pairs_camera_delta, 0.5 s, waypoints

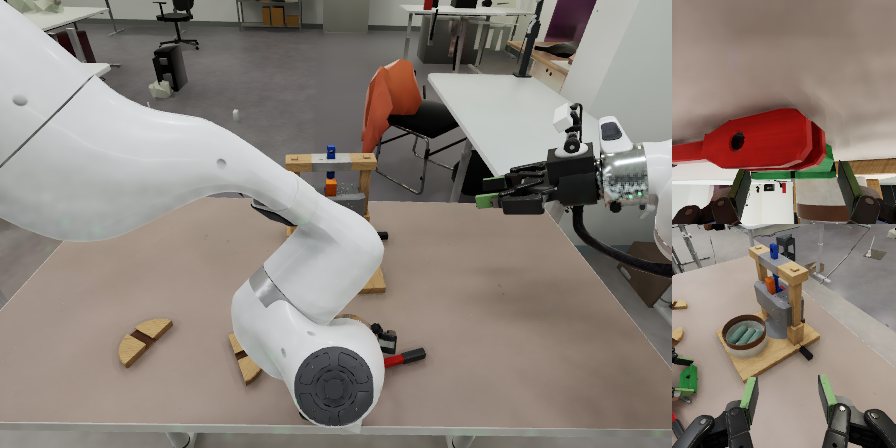R 262 -55 647, -81 7 59, 47 -52 71, 55. L 28 187 651, 8 14 99, -99 -11 10, 81. Camera 563, 3 -79 -61

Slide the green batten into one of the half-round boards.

R: position x=+0 y=+0 z=+0 grip=-1 | L: position x=+1 y=+1 z=+3 rotation rx=+0.0 ry=+0.0 rz=-0.1 grip=-43
